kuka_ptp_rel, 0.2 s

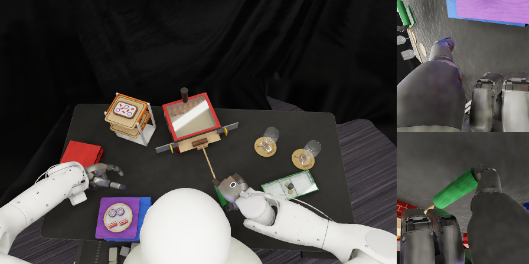R joints 66 -60 -3 124 -119 19 -29, 357 -93 101, 13 3 -99, -92 -36 -13, 79, tips -59 -53 202, -60 -148 199, -28 -76 99, -8 -78 93, 10 -84 81. L joints 100 -73 -42 94 -43 15 -10, 388 299 100, -25 -67 -70, 73 35 -59, 74, tips -54 58 202, -54 146 202, -19 77 101, 2 79 94, 20 86 84. Camera 63 -15 1165, 46 2 -89, 4 -100 -1

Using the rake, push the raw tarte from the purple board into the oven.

R: PTP_REL {A1 -0.04, A2 0.11, A3 0.00, A4 0.05, A5 0.06, A6 0.06, A7 -0.13}
R: GRIP(36.4)
L: PTP_REL {A1 -2.94, A2 -3.32, A3 -0.98, A4 -5.16, A5 13.27, A6 5.09, A7 0.08}
L: GRIP(76.1)
